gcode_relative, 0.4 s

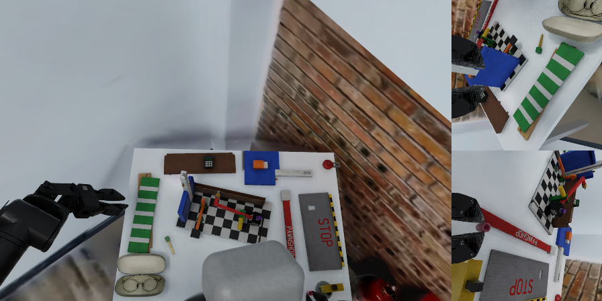R 97 -253 60, 77 34 -53, 40 -92 -1, 13. L 351 350 225, 20 -56 -80, 85 51 -15, 24. Camera 75 47 1248, 41 -1 -91, 1 -100 2

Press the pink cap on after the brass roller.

T1 G91 G1 X29.8 Y24.7 Z14.6 A1.2 B-5.7 C15.4 S0.0
T2 G91 G1 X0.0 Y0.0 Z0.0 A0.0 B0.0 C0.0 S24.8
